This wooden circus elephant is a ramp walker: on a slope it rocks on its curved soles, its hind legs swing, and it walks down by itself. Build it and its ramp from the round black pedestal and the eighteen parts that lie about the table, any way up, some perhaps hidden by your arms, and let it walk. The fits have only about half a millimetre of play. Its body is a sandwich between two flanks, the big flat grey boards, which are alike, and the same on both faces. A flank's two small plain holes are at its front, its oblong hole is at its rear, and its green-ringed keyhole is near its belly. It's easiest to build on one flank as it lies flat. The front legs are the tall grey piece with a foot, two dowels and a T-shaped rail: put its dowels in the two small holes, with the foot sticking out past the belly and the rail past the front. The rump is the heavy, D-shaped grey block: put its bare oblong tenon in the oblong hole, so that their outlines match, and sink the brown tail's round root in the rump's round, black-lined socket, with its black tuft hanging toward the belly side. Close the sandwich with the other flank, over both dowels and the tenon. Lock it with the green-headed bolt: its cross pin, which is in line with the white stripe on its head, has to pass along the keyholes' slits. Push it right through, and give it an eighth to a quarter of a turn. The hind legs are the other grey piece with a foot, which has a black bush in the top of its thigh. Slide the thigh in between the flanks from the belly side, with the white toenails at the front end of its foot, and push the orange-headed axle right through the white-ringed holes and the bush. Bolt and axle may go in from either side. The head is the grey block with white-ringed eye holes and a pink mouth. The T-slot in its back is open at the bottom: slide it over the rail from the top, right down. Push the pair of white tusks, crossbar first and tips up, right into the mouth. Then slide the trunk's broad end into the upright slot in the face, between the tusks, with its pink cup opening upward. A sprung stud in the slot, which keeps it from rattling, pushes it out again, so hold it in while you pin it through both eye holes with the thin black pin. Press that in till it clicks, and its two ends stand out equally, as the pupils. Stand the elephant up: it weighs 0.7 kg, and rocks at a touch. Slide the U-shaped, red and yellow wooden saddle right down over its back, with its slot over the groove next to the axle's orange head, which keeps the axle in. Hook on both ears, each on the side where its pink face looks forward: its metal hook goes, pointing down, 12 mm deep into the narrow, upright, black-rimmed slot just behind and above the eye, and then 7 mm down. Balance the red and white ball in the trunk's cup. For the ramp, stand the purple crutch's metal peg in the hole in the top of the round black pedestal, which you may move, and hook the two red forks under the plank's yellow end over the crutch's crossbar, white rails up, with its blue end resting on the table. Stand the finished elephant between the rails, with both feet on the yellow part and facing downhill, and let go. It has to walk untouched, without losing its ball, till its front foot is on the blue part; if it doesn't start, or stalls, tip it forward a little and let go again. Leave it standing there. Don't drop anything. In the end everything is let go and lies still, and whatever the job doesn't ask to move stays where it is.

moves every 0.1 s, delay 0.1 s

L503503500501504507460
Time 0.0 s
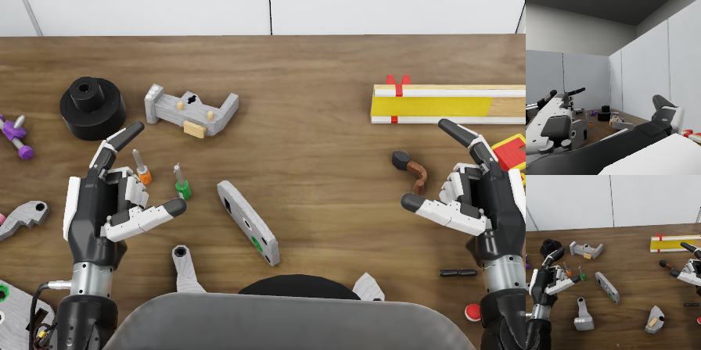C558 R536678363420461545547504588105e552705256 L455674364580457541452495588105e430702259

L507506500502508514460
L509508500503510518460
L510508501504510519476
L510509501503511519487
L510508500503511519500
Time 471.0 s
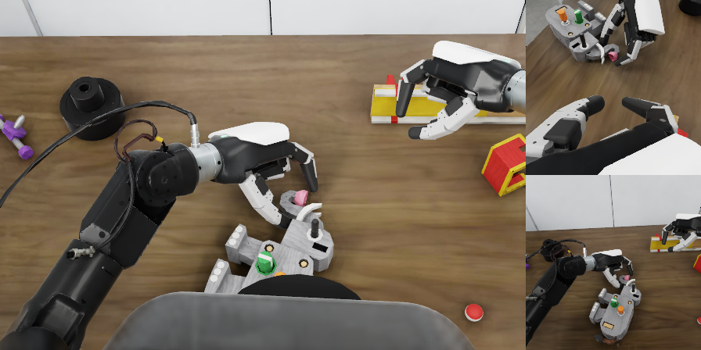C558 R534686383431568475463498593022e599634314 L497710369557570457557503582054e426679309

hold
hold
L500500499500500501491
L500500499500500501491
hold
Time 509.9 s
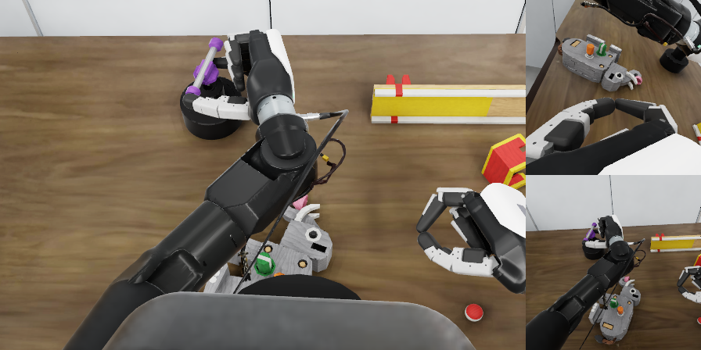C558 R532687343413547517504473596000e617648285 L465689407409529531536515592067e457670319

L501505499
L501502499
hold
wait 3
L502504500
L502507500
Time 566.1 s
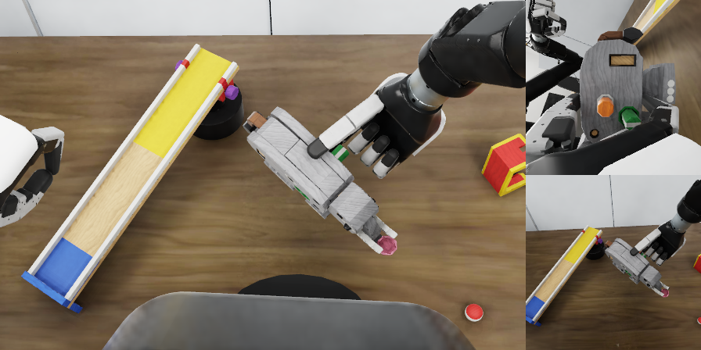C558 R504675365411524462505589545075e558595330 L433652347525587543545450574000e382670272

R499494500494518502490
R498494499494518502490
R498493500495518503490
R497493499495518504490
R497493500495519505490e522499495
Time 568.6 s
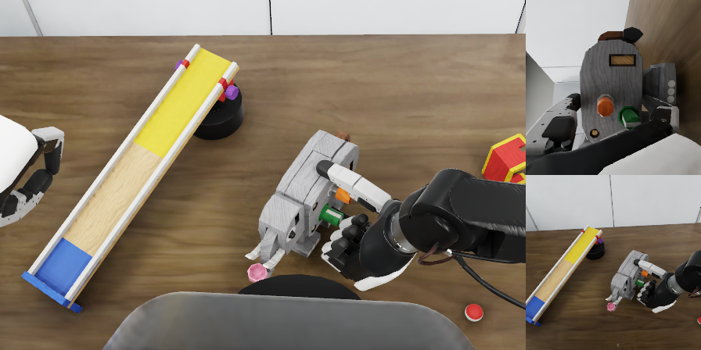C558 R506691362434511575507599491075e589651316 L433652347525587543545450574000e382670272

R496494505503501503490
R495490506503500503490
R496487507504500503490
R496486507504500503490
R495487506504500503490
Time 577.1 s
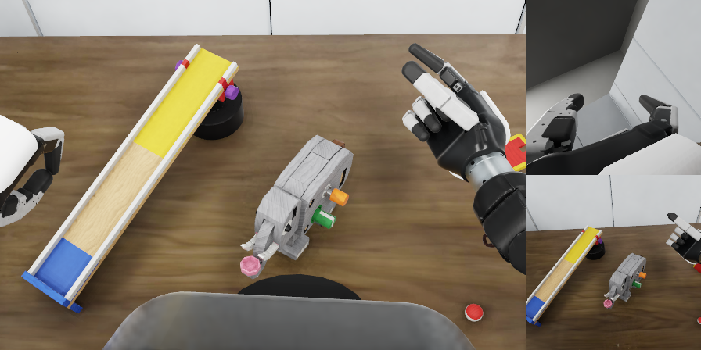C558 R532653383434444550523549584072e600666297 L433652347525587543545450574000e382670272

R500476495518498492500e496513492
R499479493517498493500
R496481491516498493500
R494481490517498492500
R493480488517497491500e496508496
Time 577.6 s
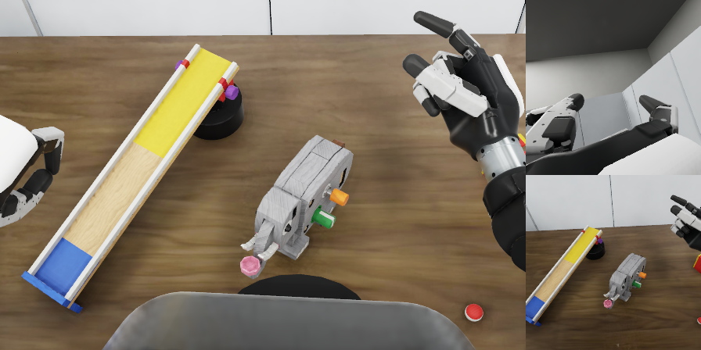C558 R531641379424442530526515595072e599668295 L433652347525587543545450574000e382670272

R491482487517497491500e495510495
R492484487517498491500
R490488485516497491500
R489489484516497490500
R487490483516497489500e495507498
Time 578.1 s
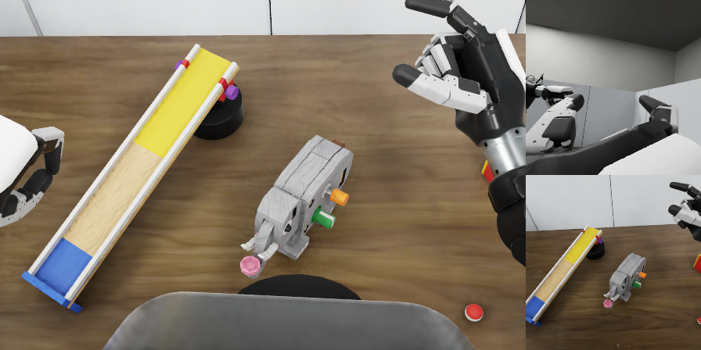C558 R526634372414450512522485596072e598670294 L433652347525587543545450574000e382670272

R486492483516497489500e494509498
R487494484516498490500
R487497484515498489500
R491499490508498493500
R491500491507498493500e495507498
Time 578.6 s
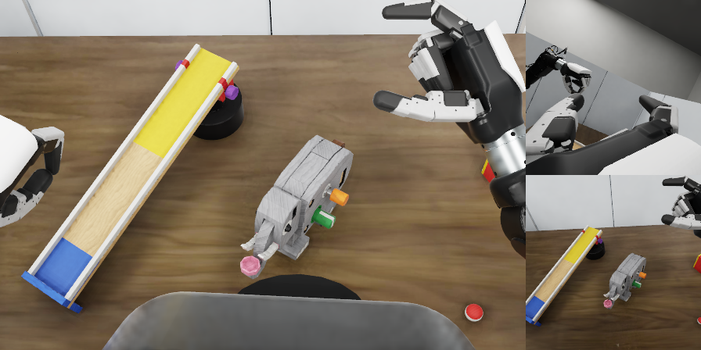C558 R520630364406467498513456589072e598671294 L433652347525587543545450574000e382670272

R490501489509498492500e493509498
R492501490509499493500
R495502495505499496500
R495502496504499497500
R494502495504499496500e495506499
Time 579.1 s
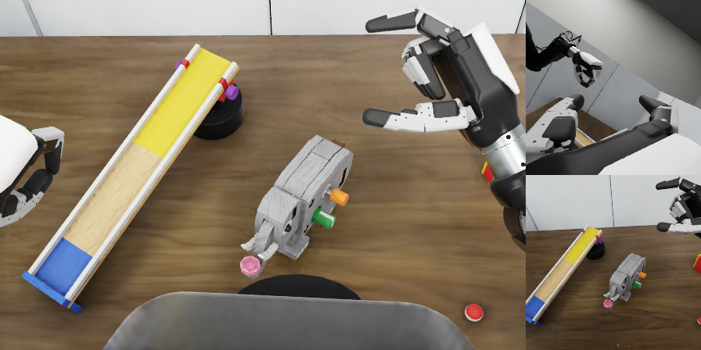C558 R517631360402479493506443582072e596673293 L433652347525587543545450574000e382670272

R493503494504499495500e494507498
R494503495504499496500
R495503495504499496500
R495503495504499495500
R496502497503499497500
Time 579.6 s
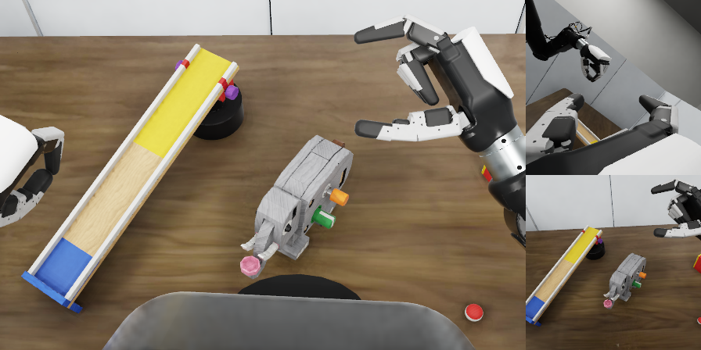C558 R514632357401488491500437578072e595674293 L433652347525587543545450574000e382670272

R497501499e496504500
R498500500e495505500
hold
R500502502
R499502501
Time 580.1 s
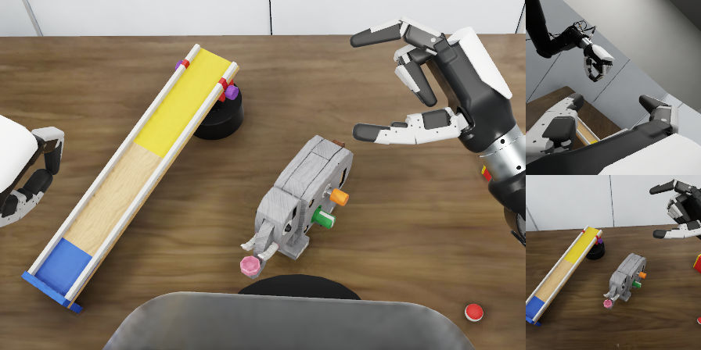C558 R514632356401489489499435576072e595675293 L433652347525587543545450574000e382670272

R499502501
hold
hold
R494505494505500494500
R489509489511500488500
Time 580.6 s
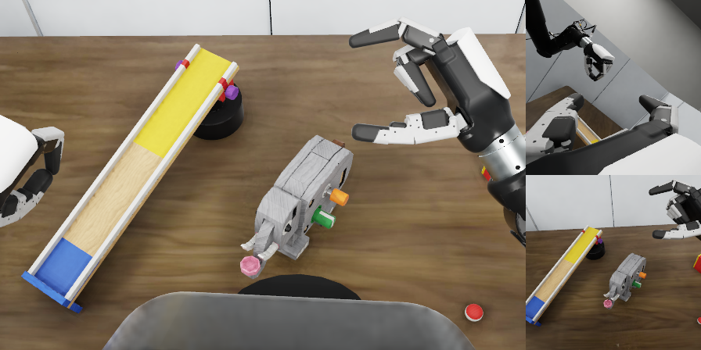C558 R513633356401492490497434575071e595674293 L433652347525587543545450574000e382670272

R487511487514499486500
R486512487514498485500
R487515489513499484500e500498503
R488517491513500484500e500498502
R491518494512500484500
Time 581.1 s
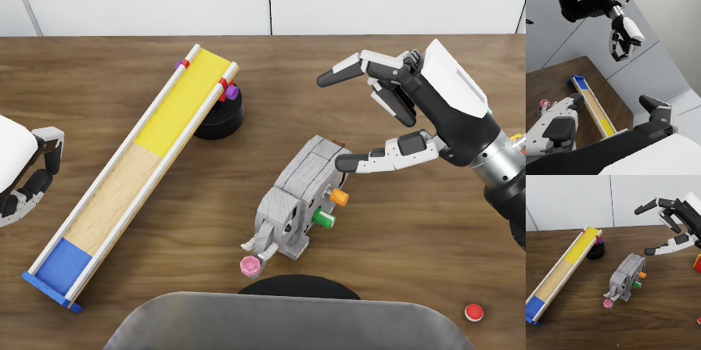C558 R507642352403523492477423559071e596673294 L433652347525587543545450574000e382670272

R492519496511500484500
R493521498511501483500
R494523500511502483500
R497524502510502482500
R499525505509503482500
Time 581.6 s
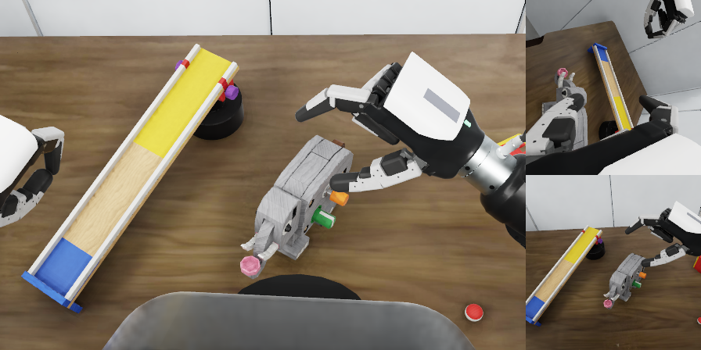C558 R504654352414551501455423546071e597670295 L433652347525587543545450574000e382670272

R502525508508504482500
R503525509508504482500
R506525511507505481500
R508525513506506481500
R512524514506507482500
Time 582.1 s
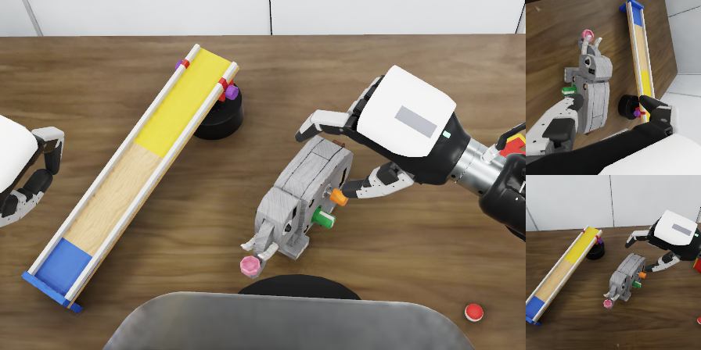C558 R507666357433573515438435543071e599666297 L433652347525587543545450574000e382670272

R514524515505507482500
R518523516504508482500e506486505
R520522517504509482500
R523519517504509482500
R524518516503510482500
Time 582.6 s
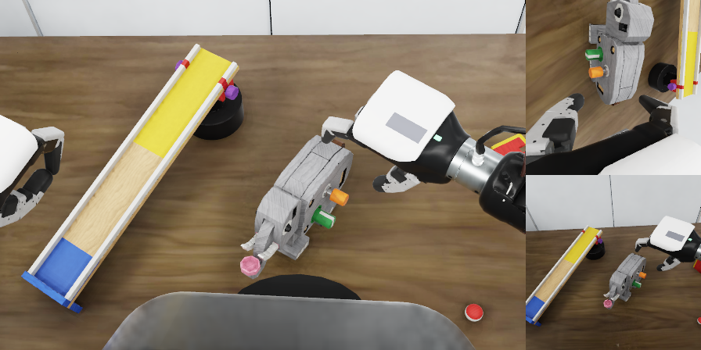C558 R517679366466589529426455550071e602661299 L433652347525587543545450574000e382670272

R515510510502506489500
R516509509501506490500
R523511512502509487500
R519508510501507490500
R520507508500507491500
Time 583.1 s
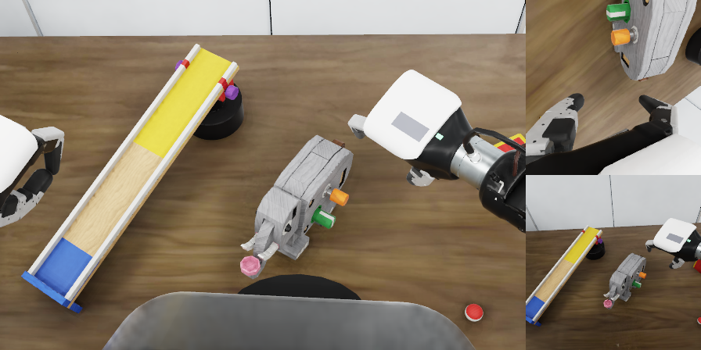C558 R528685371489593534426470560071e602659300 L433652347525587543545450574000e382670272

R527509511501510488500e498504499
R522507509501508490500e497508498
R522506506500509492500
R527507507500511489500
R521505505499508492500
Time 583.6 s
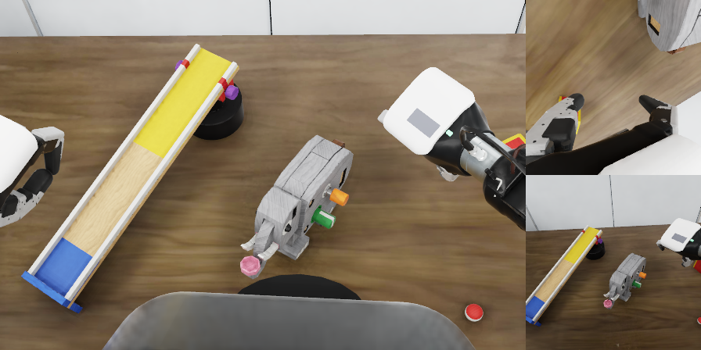C558 R539688375510593535431481570071e602659299 L433652347525587543545450574000e382670272

R522504503499508492500e497507498
R530503506500512489500e496510497
R523503504499510493500
R520504500499508494500
R523502500499509493500
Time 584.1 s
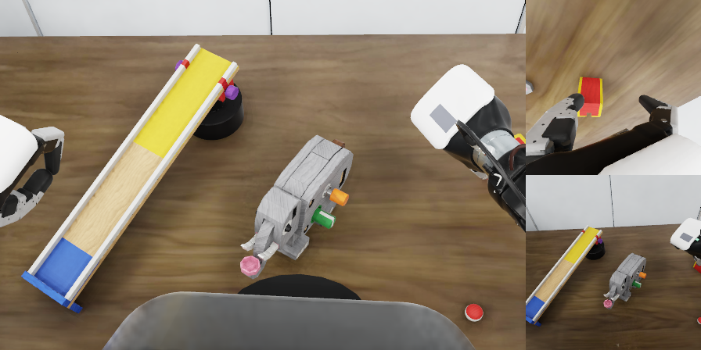C558 R553690377531590530443493582071e601662299 L433652347525587543545450574000e382670272

R524502500499510493500e495510497
R515501500499506495500e494513496
R509505500499504498500
R509507500499503498500
R511507501500503498500
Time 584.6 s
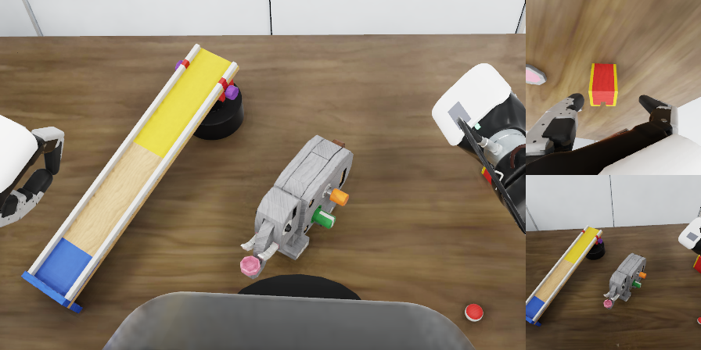C558 R560691377541588525451498587071e600664298 L433652347525587543545450574000e382670272

R510506501500502498500
R508505500499502498500e497509495
R507504501500502498500e495510496
R506504501500502499500
R507506500499502499500
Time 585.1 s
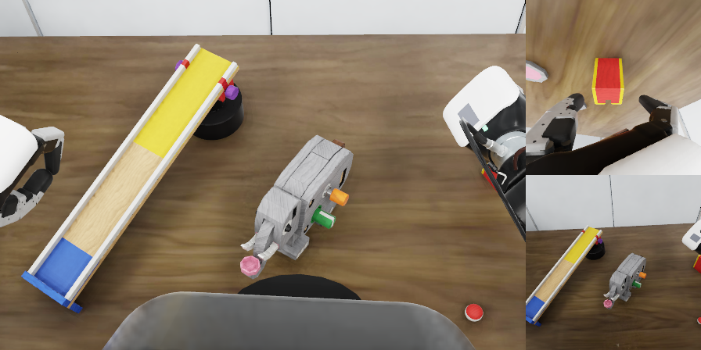C558 R565693377545586523455500589071e599667297 L433652347525587543545450574000e382670272

R506504500
R503501500
hold
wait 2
R503503502
R505507503
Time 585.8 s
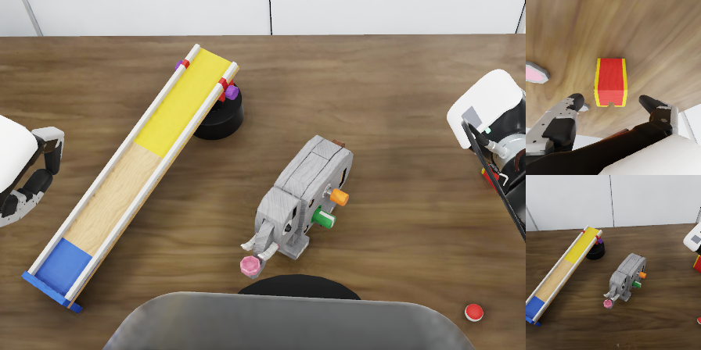C558 R566695377546586522456500590071e599667296 L433652347525587543545450574000e382670272

R506510502500501499500
R506509501
R503507501
R503506501e496508496
R503506502e496509496
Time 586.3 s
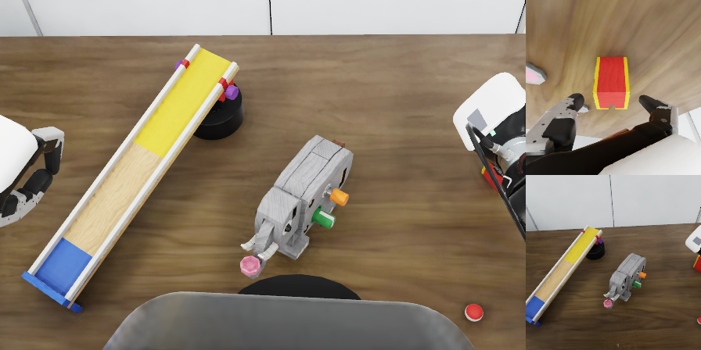C558 R569697378547586521458501591071e599668295 L433652347525587543545450574000e382670272

R503508501500501501500
R502506501
R501503500500500500483
R499501501500500500483
R499500501500500500493
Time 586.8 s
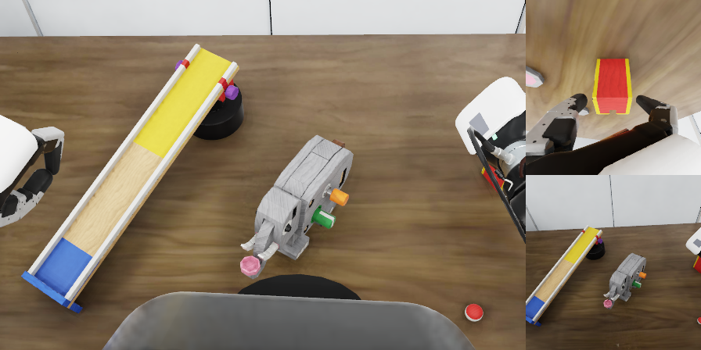C558 R570700378547586521458501591054e598671293 L433652347525587543545450574000e382670272

hold
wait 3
R500500500500500500491
R500500500500500500491
hold
hold
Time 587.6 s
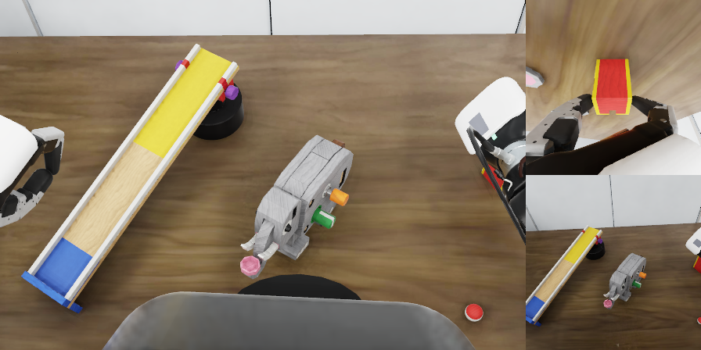C558 R570700378547586521458501591046e598671294 L433652347525587543545450574000e382670272

hold
hold
R500500500500500500486
R500500500500500500486
R500500500500500500490
R500500500500500500490
R500500500500500500490
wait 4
R499485499500500501490
R499471499500500502490
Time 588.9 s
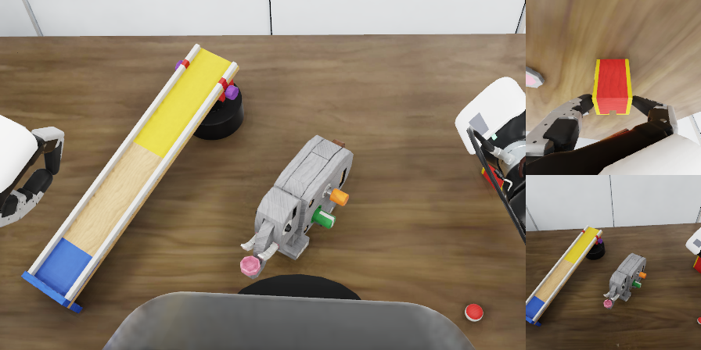C558 R570700378547586519459502591045e598670293 L433652347525587543545450574000e382670272

R495469496501500510490
R492475494502501516490
R492486490500503519490
R492495487499503520490
R492497487499504520490
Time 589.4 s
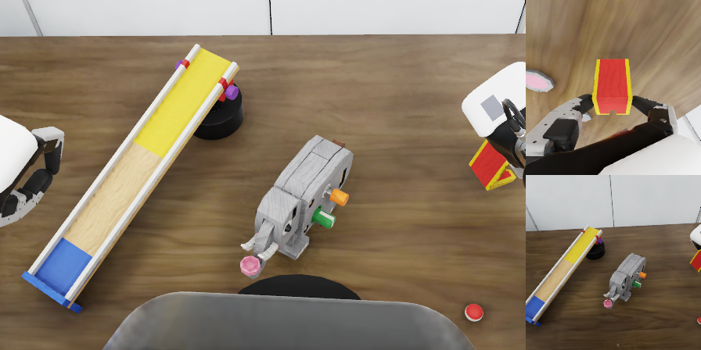C558 R565691375527595518460493592045e600670292 L433652347525587543545450574000e382670272

R493498487499504520490
R492499486498505520490e491523481
R492500486498505520490e486527481
R489502486498505521490
R490503486498506520490
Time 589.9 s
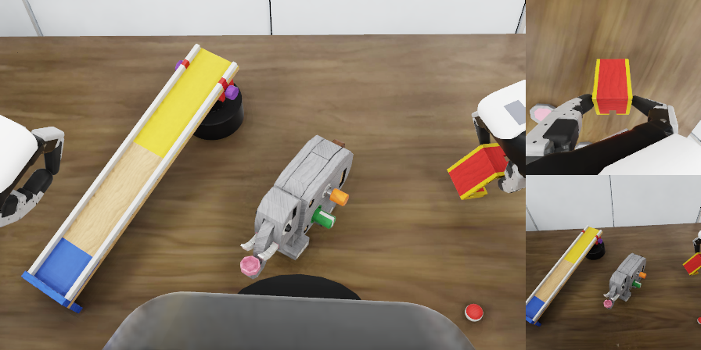C558 R560690369495599516471483594045e597678285 L433652347525587543545450574000e382670272

R491503486497507520490
R491502486497507520490e476527482
R491503486498507519490e470530481
R489504486497508520490
R489505485496508520490
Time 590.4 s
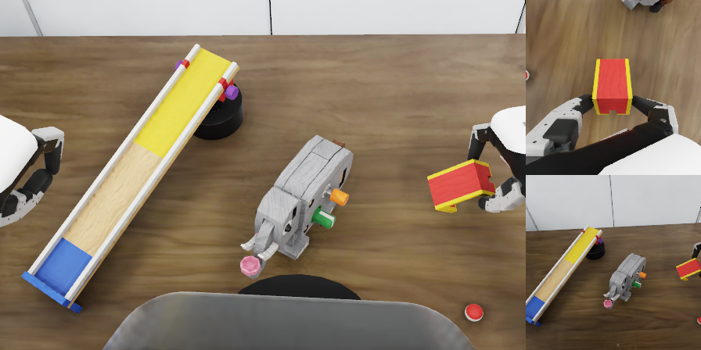C558 R554692362462591515489479597045e586690277 L433652347525587543545450574000e382670272

R490505486496509519490
R490506486497509519490e459525481
R489506485497509519490e452525481
R488507485496510519490
R489507485496511519490
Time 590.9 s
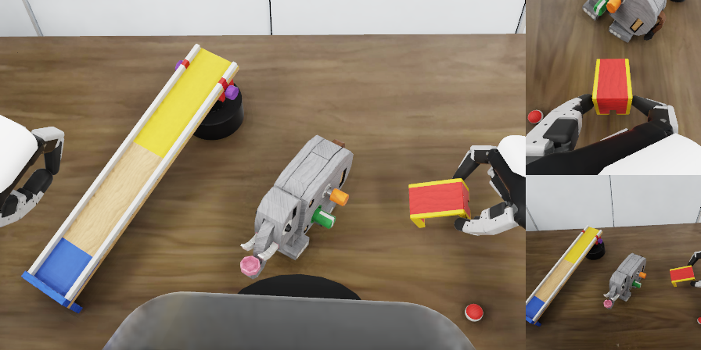C558 R547694356437576518509484598045e569699269 L433652347525587543545450574000e382670272

R490508485496511518490e452514481
R490509485495511518490e446512482
R488510485495512518490
R489510486496512517490
R494508490497508511490
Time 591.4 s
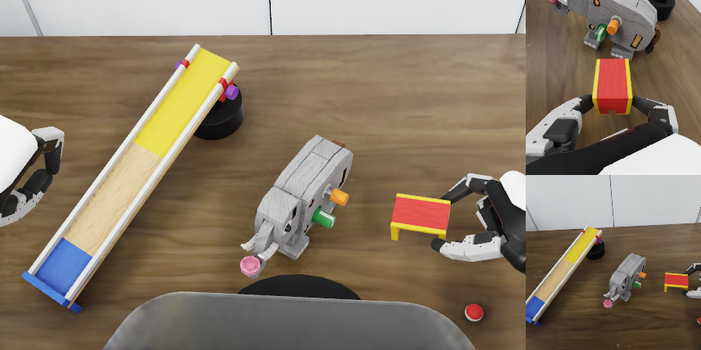C558 R542697351423559526528494596045e551704263 L433652347525587543545450574000e382670272

R498510494498504505490e470500494
R500510497500502502490e474499497
R499510498500502503490
R499510498499502503490
R501510498
